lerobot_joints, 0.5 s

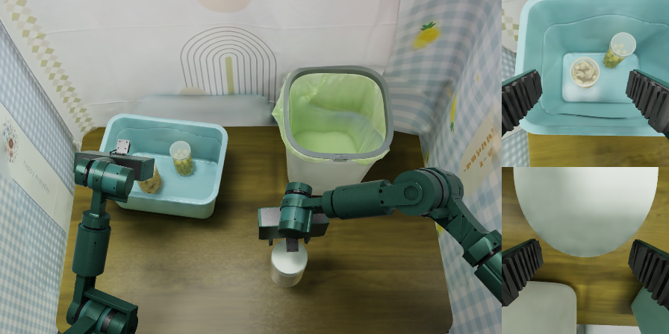R joints -5 107 -47 -54 -64 -50 76, 404 -71 151, 0 0 -100, -5 100 0, 80. L joints 44 102 -92 -81 16 96 -6, 573 308 241, 50 -6 -86, -14 -99 -2, 80. Camera 27 23 1333, 44 0 -90, -1 -100 0
{"right_j1.pos": -5.4, "right_j2.pos": 106.8, "right_j3.pos": -46.8, "right_j4.pos": -53.9, "right_j5.pos": -64.1, "right_j6.pos": -50.2, "right_j7.pos": 76.0, "right_grip.pos": 100, "left_j1.pos": 44.4, "left_j2.pos": 101.9, "left_j3.pos": -92.1, "left_j4.pos": -81.5, "left_j5.pos": 15.8, "left_j6.pos": 96.4, "left_j7.pos": -5.9, "left_grip.pos": 100}

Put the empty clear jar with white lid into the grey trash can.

{"right_j1.pos": -8.7, "right_j2.pos": 105.5, "right_j3.pos": -43.4, "right_j4.pos": -52.9, "right_j5.pos": -70.1, "right_j6.pos": -51.4, "right_j7.pos": 77.6, "right_grip.pos": 100, "left_j1.pos": 44.4, "left_j2.pos": 101.9, "left_j3.pos": -92.1, "left_j4.pos": -81.5, "left_j5.pos": 15.8, "left_j6.pos": 96.4, "left_j7.pos": -5.9, "left_grip.pos": 99}
